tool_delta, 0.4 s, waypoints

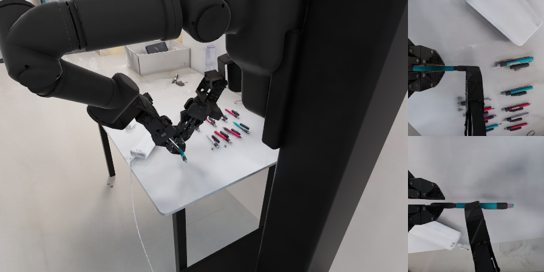R -88 560 860, -49 86 -12, -82 -50 -26, 10. L -76 559 791, 37 83 41, 82 -50 27, 11. Camera 617, 1 54 84, 100 -1 0

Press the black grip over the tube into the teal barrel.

R500501496493499500490 L499498500500500500489
